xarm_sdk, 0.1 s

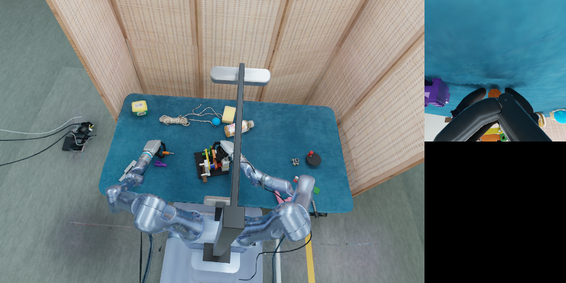R 409 44 103, -25 88 -40, 96 28 3, 49, tips -35 94 119, -52 131 136, -52 87 95, -55 85 65, -70 83 53. L 433 340 7, 2 -70 -71, 100 0 3, 26, tips 21 100 115, 44 117 137, 38 76 82, 48 74 63, 62 70 51. Camera -155 32 1297, 47 2 -88, 8 -100 2
right.set_servo_cartesian([409.0, 43.7, 103.4, 175.5, -66.3, 110.6])
right.set_gripper_position(445)
right.move_thumb(-35.1, 94.3, 119.0)
right.move_index(-52.3, 131.4, 136.4)
right.move_middle(-52.5, 86.9, 95.0)
right.move_ring(-55.1, 84.7, 64.8)
right.move_little(-70.4, 82.8, 53.1)
left.set_servo_cartesian([432.5, 340.0, 7.2, 178.0, 44.6, 88.4])
left.set_gripper_position(227)
left.move_thumb(20.9, 100.0, 114.8)
left.move_index(44.2, 116.9, 137.3)
left.move_middle(38.2, 76.0, 82.4)
left.move_ring(48.3, 74.5, 63.3)
left.move_little(62.4, 70.0, 51.2)

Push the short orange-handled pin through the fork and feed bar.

right.set_servo_cartesian([409.1, 43.8, 103.3, 175.3, -66.3, 110.7])
right.set_gripper_position(1)
right.move_thumb(-35.3, 94.0, 119.3)
right.move_index(-52.3, 131.3, 136.4)
left.set_servo_cartesian([433.7, 341.0, 7.6, 177.3, 44.7, 88.1])
left.set_gripper_position(0)
left.move_thumb(19.0, 101.7, 110.5)
left.move_index(43.3, 110.8, 135.1)
left.move_little(62.3, 70.0, 51.1)
